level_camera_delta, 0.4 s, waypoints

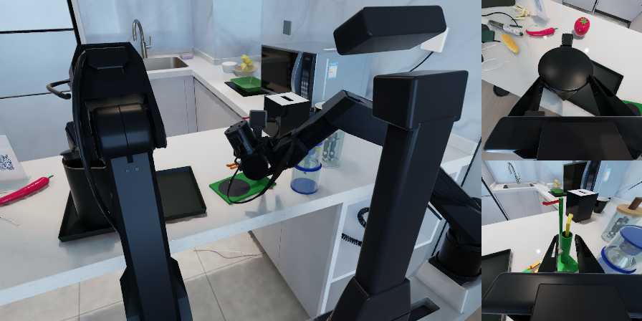R 48 373 779, 8 10 99, 100 0 -8, 28. L -329 305 627, -55 66 51, 69 1 73, 82. Camera 533, 0 49 87, 100 0 0

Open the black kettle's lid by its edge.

R500500500500500500499 L506500493503500501493
